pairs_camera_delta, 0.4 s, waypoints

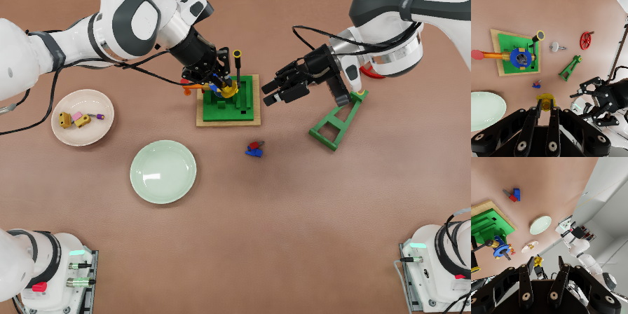R 75 -149 851, -85 43 31, 1 59 -81, 60. L -28 -182 871, 55 44 71, 83 -24 -50, 22. Camera 1039, -2 -33 -94

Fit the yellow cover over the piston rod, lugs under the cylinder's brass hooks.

R: position x=+0 y=+0 z=+1 rotation rx=-0.1 ry=+0.0 rz=+0.0 grip=-1 | L: position x=-14 y=-48 z=+17 rotation rx=+20.4 ry=-18.4 rz=+19.3 grip=-22
